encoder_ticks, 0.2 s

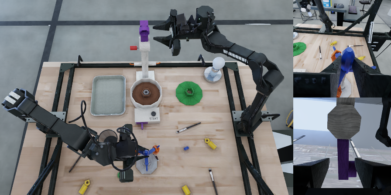R joints -48 103 85 17 -49 -5, 292 -28 369, -3 100 0, -100 -3 -8, 48. L joints -30 93 77 -16 -29 -16, -162 15 265, 4 -89 -45, -100 -5 -1, 18. Camera -294 4 1020, 42 1 -91, 0 -100 -1
1506,3224,3016,2247,1486,1992,48,1708,3105,2922,1867,1723,1868,18

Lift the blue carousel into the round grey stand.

1506,3224,3016,2247,1486,1992,48,1708,3106,2912,1876,1723,1869,0
